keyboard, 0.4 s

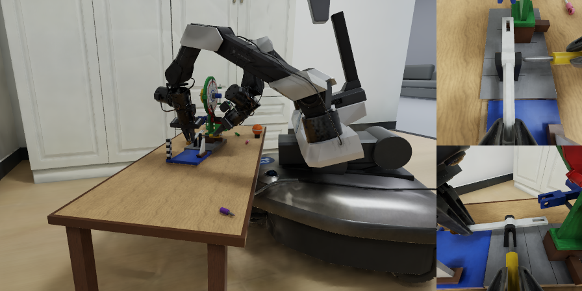R -8 223 1043, -70 67 24, 31 -1 95, 12. L -102 237 1001, 13 93 35, 95 -2 -31, 11. Camera 600, 0 25 97, 100 0 0

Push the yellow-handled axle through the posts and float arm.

R> a7 r1 w2 x12 L> x11
